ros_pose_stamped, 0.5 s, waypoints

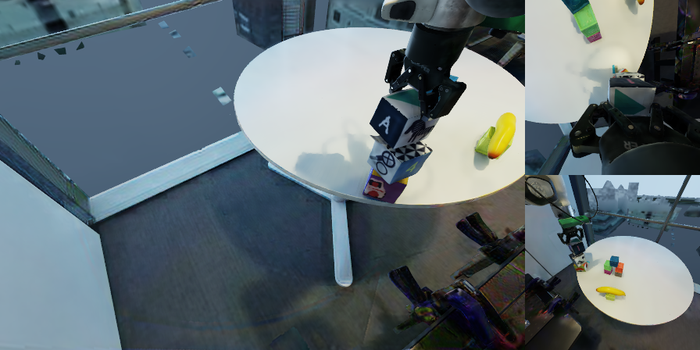R 484 -7 213, -3 -2 -100, -98 20 2, 70. Camera 275 413 539, 56 -27 -78, -50 -86 -6
pose: {position: {x: 0.4844, y: -0.0072, z: 0.2134}, orientation: {x: 0.631, y: -0.776, z: 0.000, w: 0.017}}
gripper: {position: 0.0701}

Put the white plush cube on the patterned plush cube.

pose: {position: {x: 0.4655, y: -0.0057, z: 0.2095}, orientation: {x: 0.637, y: -0.771, z: 0.002, w: 0.002}}
gripper: {position: 0.0298}
